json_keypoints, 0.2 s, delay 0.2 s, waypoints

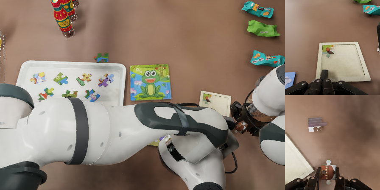R 286 -317 38, 0 0 -100, -73 -69 0, 28. L 324 -201 20, 76 -15 -64, -20 -98 0, 0. Camera 8 -14 861, 42 3 -91, 4 -100 -1
{"right": {"points": [285.9, -316.8, 158.1, 303.4, -300.5, 38.1, 268.9, -333.1, 38.0]}, "left": {"points": [233.5, -182.9, 96.0, 322.2, -211.2, 19.6, 326.2, -191.6, 19.6]}}

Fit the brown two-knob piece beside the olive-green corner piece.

{"right": {"points": [319.0, -296.6, 176.3, 322.1, -286.9, 56.3, 316.3, -306.4, 56.3]}, "left": {"points": [231.7, -178.5, 91.4, 319.5, -206.9, 14.0, 323.6, -187.1, 14.0]}}
